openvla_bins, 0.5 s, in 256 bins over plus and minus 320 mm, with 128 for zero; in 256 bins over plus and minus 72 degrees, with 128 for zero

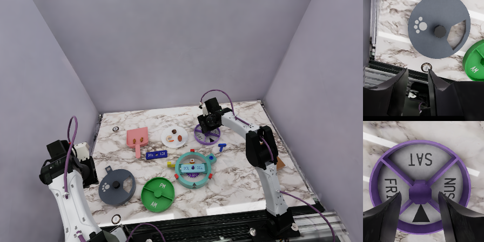R 154 47 1051, -21 17 96, 90 -36 26, 56. L -354 239 697, -14 30 94, 93 -29 23, 29. Camera 882, -2 -65 -76

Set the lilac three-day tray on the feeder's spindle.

128 127 128 128 128 128 138 128 128 128 128 128 128 73
